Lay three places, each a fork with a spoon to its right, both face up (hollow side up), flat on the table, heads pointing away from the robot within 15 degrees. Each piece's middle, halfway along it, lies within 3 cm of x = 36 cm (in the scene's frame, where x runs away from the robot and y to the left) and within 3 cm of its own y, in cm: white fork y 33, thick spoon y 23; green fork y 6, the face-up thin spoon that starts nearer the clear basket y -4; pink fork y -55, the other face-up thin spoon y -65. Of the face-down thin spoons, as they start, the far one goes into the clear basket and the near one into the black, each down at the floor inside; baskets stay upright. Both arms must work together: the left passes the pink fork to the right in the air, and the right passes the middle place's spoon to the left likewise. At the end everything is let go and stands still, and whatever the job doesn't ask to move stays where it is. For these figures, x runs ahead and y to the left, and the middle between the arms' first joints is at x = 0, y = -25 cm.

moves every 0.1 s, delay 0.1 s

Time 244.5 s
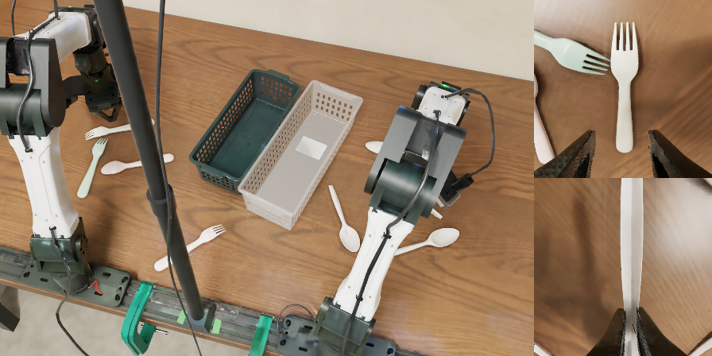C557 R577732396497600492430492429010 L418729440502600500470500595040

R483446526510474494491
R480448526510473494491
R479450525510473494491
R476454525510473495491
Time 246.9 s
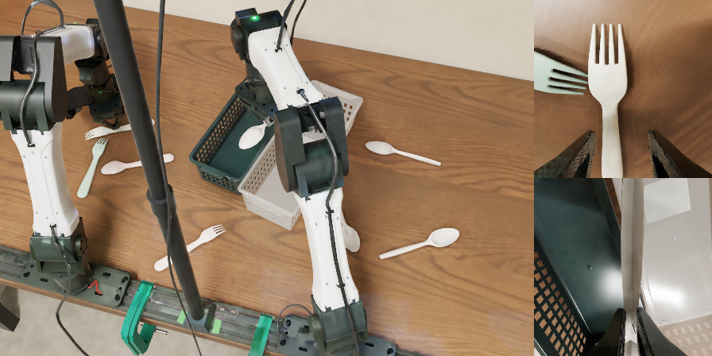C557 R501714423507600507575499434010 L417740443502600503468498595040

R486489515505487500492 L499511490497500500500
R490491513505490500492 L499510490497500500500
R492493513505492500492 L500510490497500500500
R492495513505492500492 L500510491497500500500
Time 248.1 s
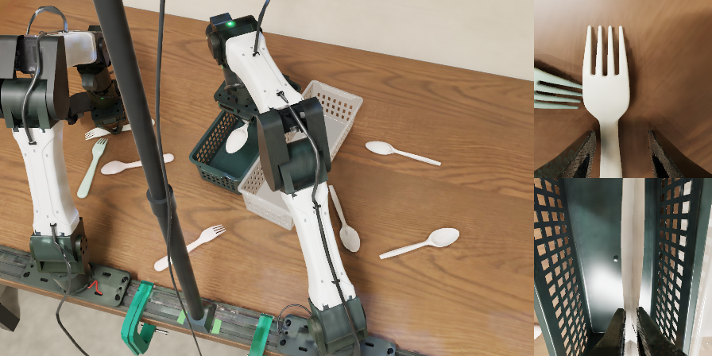C557 R493719426507599509587498450010 L417744443502600503468498595040

R499491508504498501492 L500506491497500500500
R499491508504498501492 L500506490497500501500
R499491508504498501492 L500506491497500501500
R499491507504499501492 L500505493
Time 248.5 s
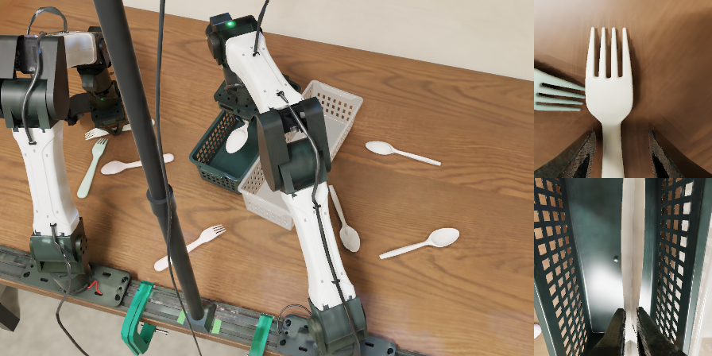C557 R493719426507599509587499451010 L417744442502600502468499595040

R499491507503499501492 L500503494
R500492505 L500503494
R500495503 L500504494
R502501499 L500503494
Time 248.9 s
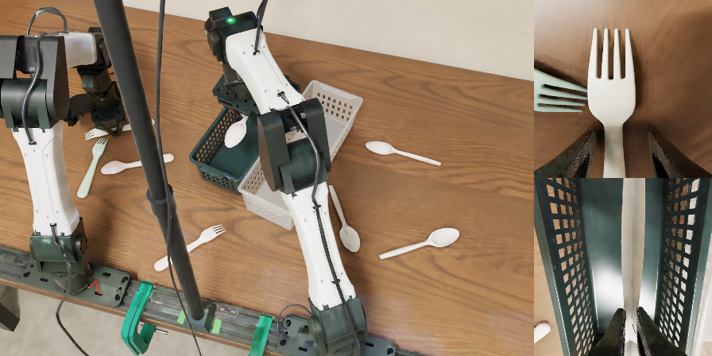C557 R492716428505599513588502452010 L417744442502600502468499595040

R501501499 L500503494
R501501499 L500504494
L500503494
L500503494
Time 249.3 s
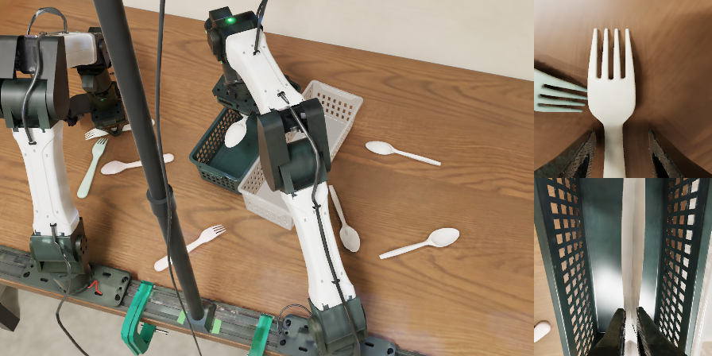C557 R492717428505599513588501452010 L417744442502600502468499595040

L500504494
L500503494
L500504494
R499513500 L500503494
R497525500 L500504494
R499540496 L500503494
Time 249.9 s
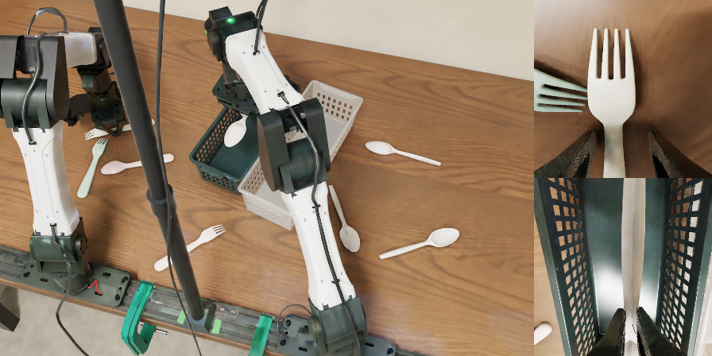C557 R491719430505599514588503452010 L417744442502600502468499595040

R501545492497501499492 L500503494
R501534491 L500503494
R501531491 L500504494
R501533493 L500504494
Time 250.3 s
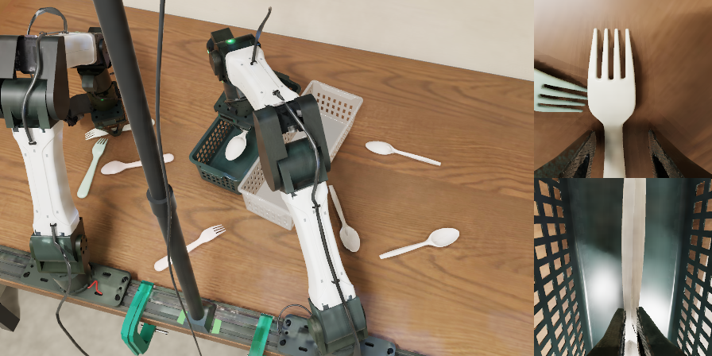C557 R492731430505599513588502452010 L417744442502600502468499595040

R501530491 L500503494
R502524490 L500504494
R501516491 L500503494
R501512492 L500503494
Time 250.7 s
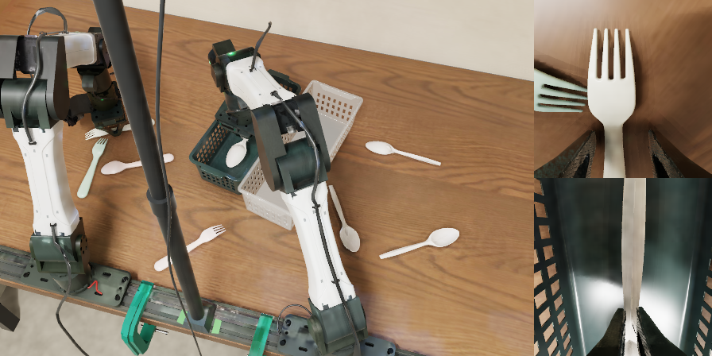C557 R492737429505599514588503452010 L417744442502600502468499595040

R501510492 L500504494
R501510492 L500503494
R501510492498501499518 L500503494498500500460
R501509493498501499518 L500503494498500500460
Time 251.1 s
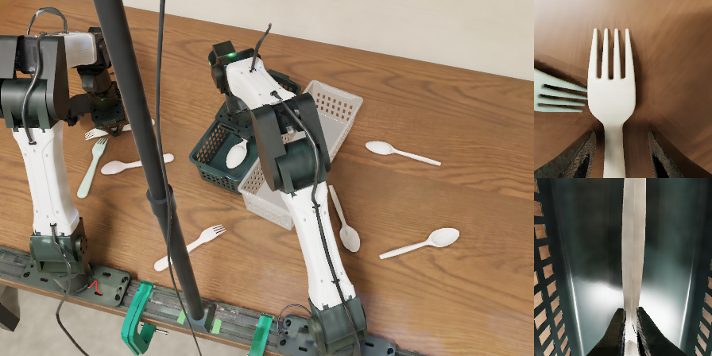C557 R492738429505599514588502452011 L417744442503600502468499595028

R500506494498501499513 L500501496499500501484
R499503497 L500501496499500501488
R499502497 L500501496499500501488
R500502498 L500501496499500501488
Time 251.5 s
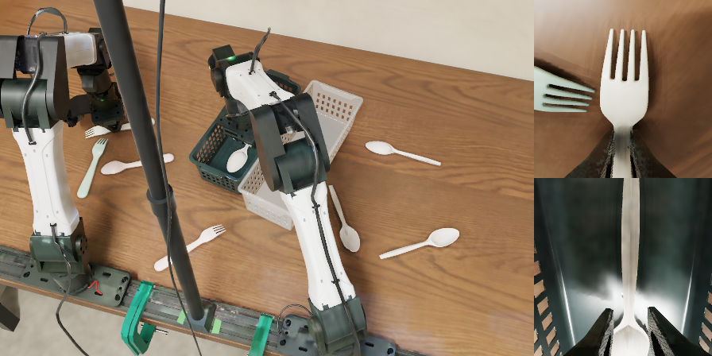C557 R492739428506599512588501452026 L417744441503600501468500595013

R501489499 L500491496
R501477500 L500480496
R500454502 L501465496500504501490
R496432511505500502500 L503451501503507500490
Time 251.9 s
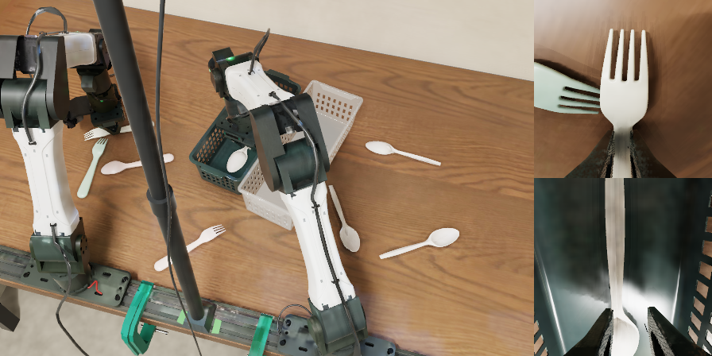C557 R493738425508599507587496452026 L417744438503600496468504595013

R494428515510500506500 L504448507507513500490
R494434515513501510500 L505453509509519500490
R497448508511501509500 L505466506507519500490
R495441508515502515500 L506469502505522500490
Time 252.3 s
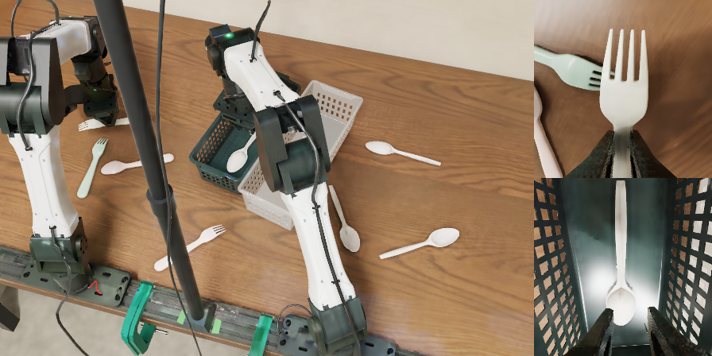C557 R492725426506599510588499452026 L417734437503600496476504597013

R496436507518504520500 L507467500505524500490
R491442497518505523511 L509462500507528499490
R484451489517505524511 L510460501508530499490
R475466480515504524514 L511461499507530499490
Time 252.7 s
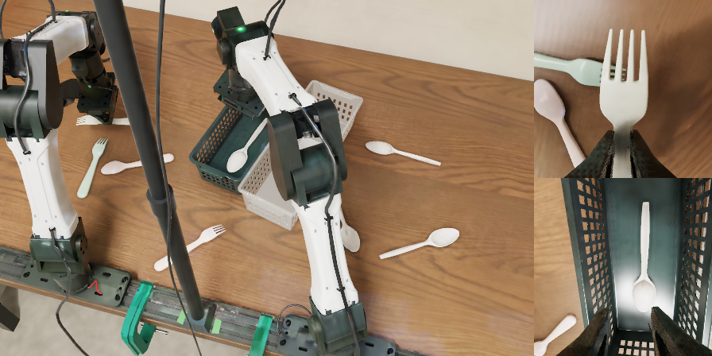C557 R489710428488594531583526451036 L418728435503600495499505600013

R470475476513504524509 L512462498506531499490
R465479472513503524512 L512463497506531499490
R463479472513503524508 L512463497507531499490
R465480472513503524511 L513463496507531498490
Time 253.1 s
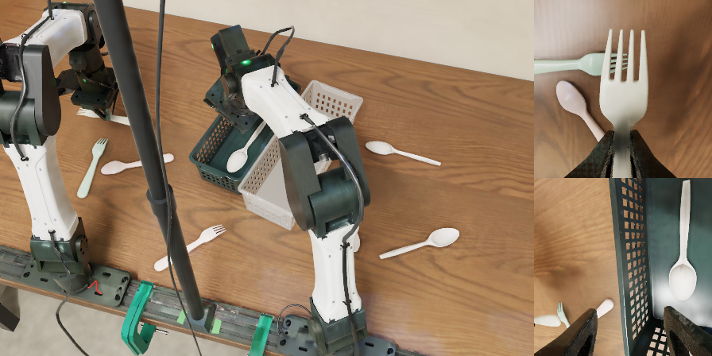C557 R481707423472584545574549454050 L420722433503600494522505598013

R467480473513504523508 L513463496506531498490
R469483473512504523512 L513464496506531498490
R470484473512504523508 L513464495507531498490
R472484475512505522511 L513464494507531498490
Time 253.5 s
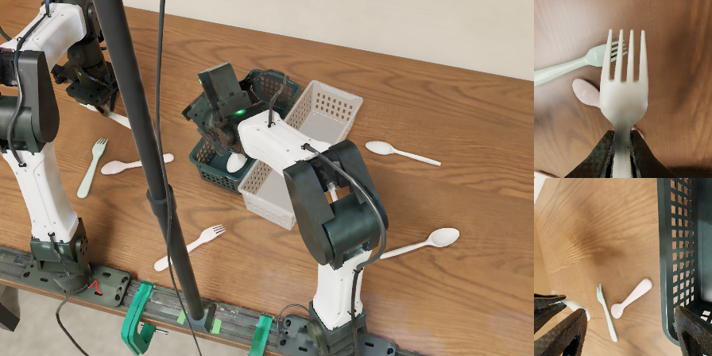C557 R470705415455566559558573463065 L422716430502600494546504588013

R473485476512506521508 L513464493506531498490
R474485478513506521508 L514464494506530498490
R476486479513507521505 L514465493506530498490
R477488479512507520500 L511472497507523498490
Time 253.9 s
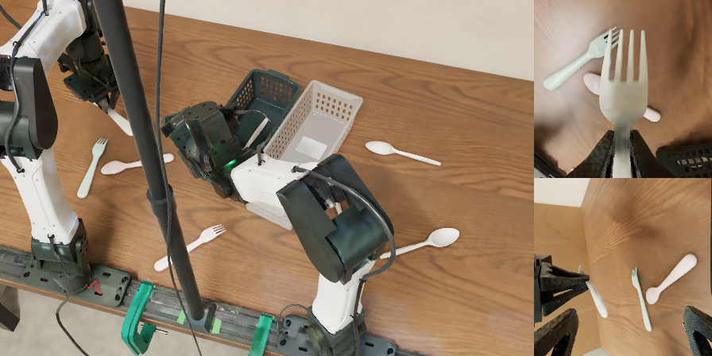C557 R459703406443543570537590475076 L425709426502600493568504573013

R477491481512507519500 L508477500507516498490
R478499482511508518500 L506482501506510498490
R479506483510508516500 L506484501505507498490
R479507502508508513500 L506484500505505499490
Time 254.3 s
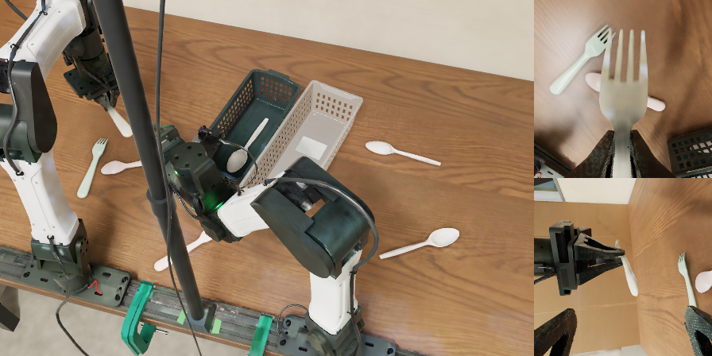C557 R448698398438514577511599491078 L426707426502600494577502564013

R481506519506507510500 L506484501505504499490
R487499524505506507500 L505486500504503499490
R485484526505503507500 L503491500503502499490
R484479525505502505500 L501497500
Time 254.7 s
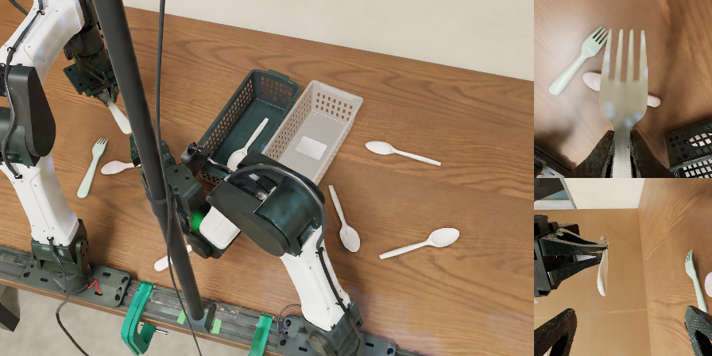C557 R443705400441506581503600495078 L428703426503600498579499561013

R484480525504501504500
R488485522503501502500
R491486521503500502500
R491486519503500502500
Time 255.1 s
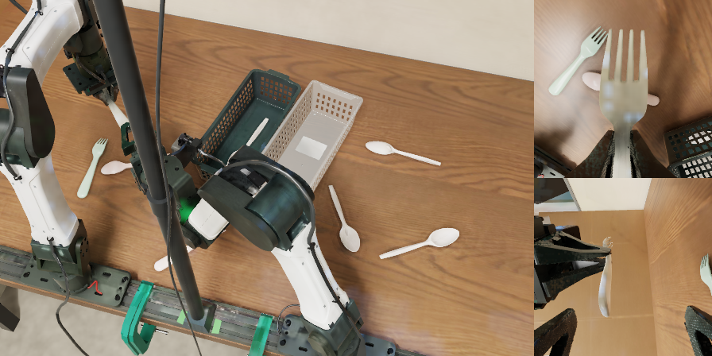C557 R439704405442503582501600496078 L428702426503600499579499561013

R492486517503499502500
R492486515503499502500
R492485515503499502500
R491485515503499502500
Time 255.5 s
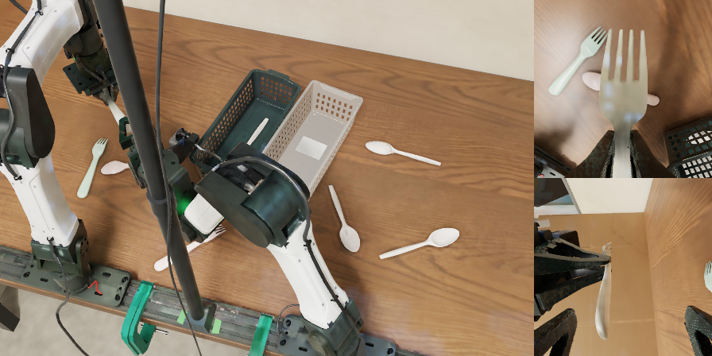C557 R437704408443503582501600496078 L428702426503600499579498561013

R491485514503499502500
R493486512503498502500
R495486510503498502500
R496486508503499502500
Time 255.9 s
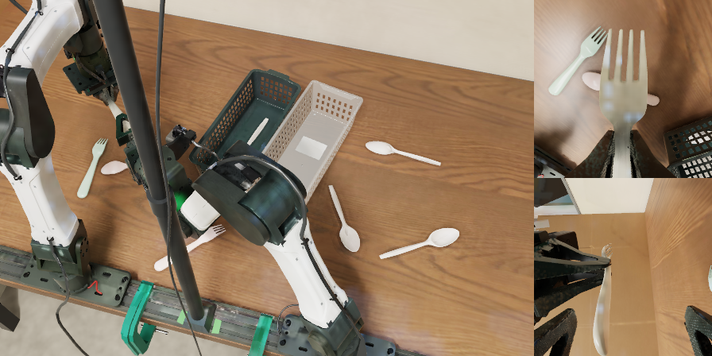C557 R436704410443503582500600496078 L428702426503600499579498561013

R496485508503499502500
R496485508503499502500
R497488506
R499493503
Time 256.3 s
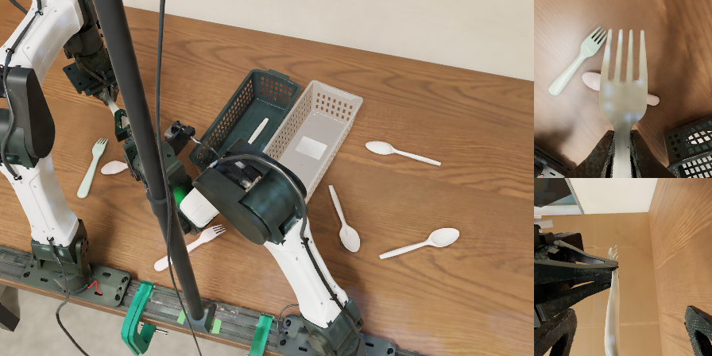C557 R435702411443501582499600498078 L428702426503600499579498561013

R499496501
R499497500
R500498500
R500498500
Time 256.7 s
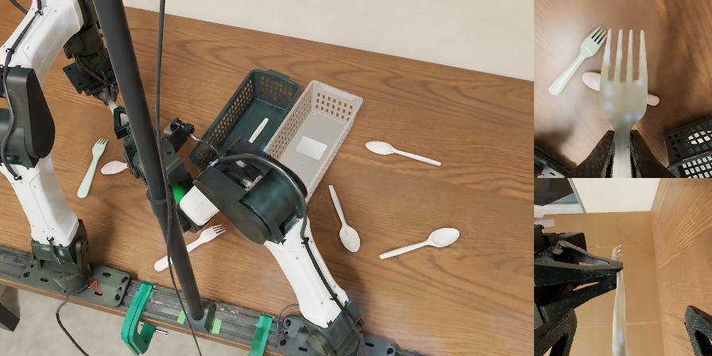C557 R435701412442501582499600498078 L428702426503600499579498561013

hold
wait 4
R500495500501500502500
R500492500502500503500
R500492500502500503500
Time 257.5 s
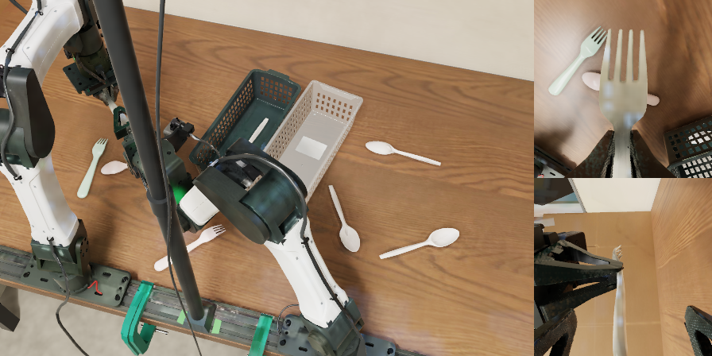C557 R435700412442500582498600499078 L428702426503600499579498561013

R500494500
R501496500
R501496500501500501460
R501497500501500501460
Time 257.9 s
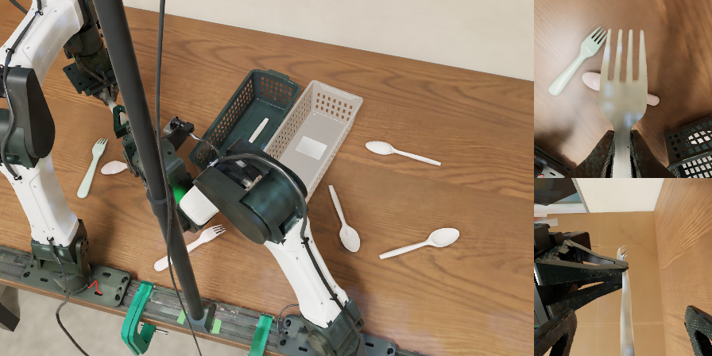C557 R435700412442499582498600500068 L428702426503600499579498561013

R500498500500500501460
R500499500500500500462
R500499500500500500473
R500499500500500500493
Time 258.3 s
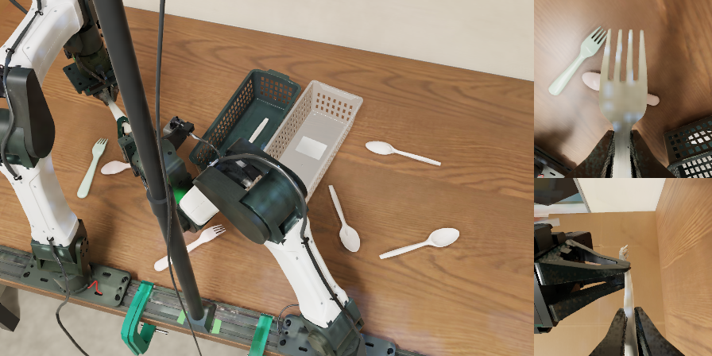C557 R435699412442498582497600500008 L428702426503600499579498561013

R500499500500500500493
R500499500500500501493
L500500500500500500540
L500500499500500500540
L500500500500500500533
L500500499500500500507
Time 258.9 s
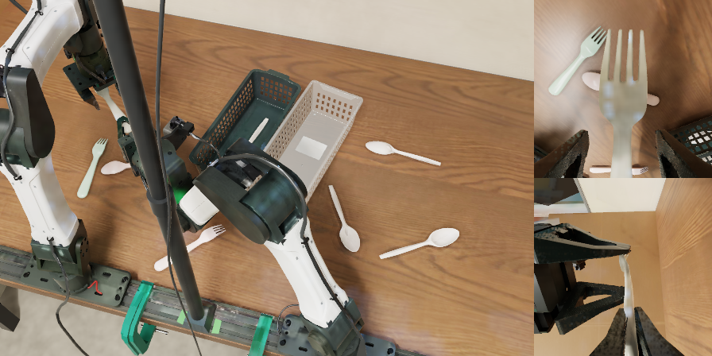C557 R435699412442498582497600500008 L428702426503600499579498561052

hold
hold
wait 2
R500500500513500481494 L500501499
R500500500526501463494 L499502499
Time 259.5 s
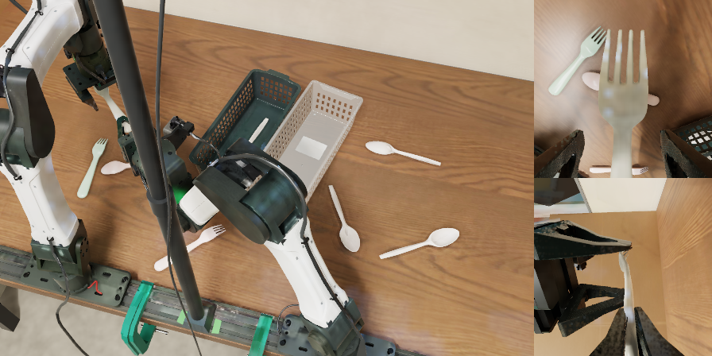C557 R435699412442498582498600501008 L428702426503600499579498561057

R500500500537502447494 L499502498
R500500500542502439494 L499503497
R500500500545502435494 L498503496
R500500499546502434494 L498503496
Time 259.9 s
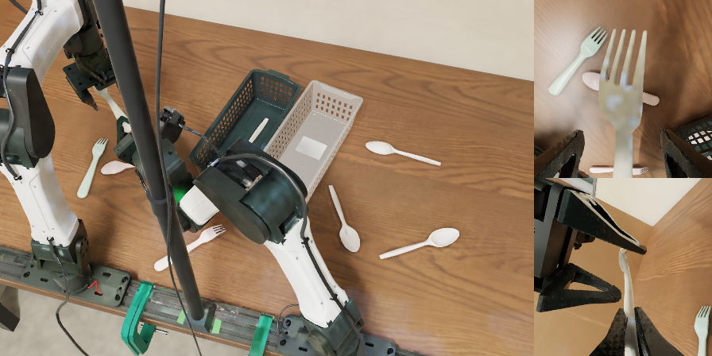C557 R434700411442497581541586532008 L428702426503600498579499561057

R500500500547502433494 L498503496
R500500500547502432494 L497502497
R500500500547502432494 L497502497
R500500499547502432494 L497502498
